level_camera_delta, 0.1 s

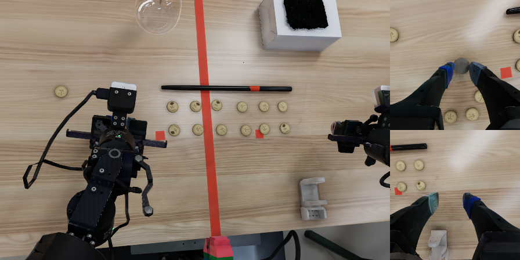R 450 610 162, -1 88 48, 100 1 0, 33. L 10 669 163, 5 83 56, 100 -1 -8, 23. Camera 701, 22 95 22, 97 -23 0

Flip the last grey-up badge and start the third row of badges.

R480492499495499508505 L503489493510501493489
